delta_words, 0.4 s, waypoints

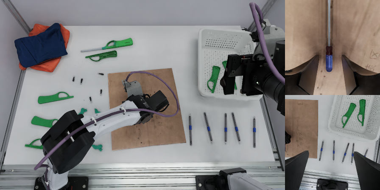R 280 510 269, -8 70 71, 99 0 12, 90. L -9 849 263, -18 88 45, 94 1 35, 40. Camera 870, 1 92 39, 100 -1 0

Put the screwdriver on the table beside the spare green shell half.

L left 1 down 2 near 1 tipaway 0 close 1
